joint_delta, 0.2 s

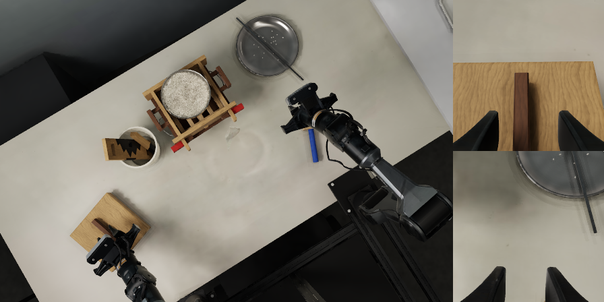R joints 11 82 -55 -3 37 9, 348 -242 175, 53 3 -85, 4 -100 -1, 26. L joints 23 78 -26 -10 -6 8, 316 395 109, 71 23 -66, 31 -95 0, 39. Camera 247 52 1331, 8 -5 -100, -52 -86 0

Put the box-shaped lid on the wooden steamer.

R500500500500500500501 L511496512526479475501
